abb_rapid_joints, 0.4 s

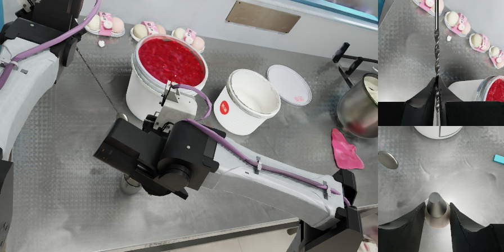R joints 60 114 105 -72 56 75, 307 -23 185, 77 -33 -55, -37 -93 5, 31. L joints -18 114 106 -19 -16 -47, 566 152 245, 90 0 -44, 28 -77 57, 4. Camera 12 196 704, 50 -45 -74, -23 -89 38
T_ROB_R: MoveAbsJ [59.7,113.8,105.4,-71.8,56.0,74.6], vmax, fine, tool0;
T_ROB_R: g_MoveTo 31.1;
T_ROB_L: MoveAbsJ [-17.7,114.2,105.8,-18.5,-15.9,-47.4], vmax, fine, tool0;
T_ROB_L: g_MoveTo 3.5;

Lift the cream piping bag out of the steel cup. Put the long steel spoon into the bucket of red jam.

T_ROB_R: MoveAbsJ [52.6,106.5,104.8,-72.7,41.5,72.9], vmax, fine, tool0;
T_ROB_R: g_MoveTo 27.7;
T_ROB_L: MoveAbsJ [-21.3,113.3,113.3,-15.1,-25.3,-55.4], vmax, fine, tool0;
T_ROB_L: g_MoveTo 0.0;
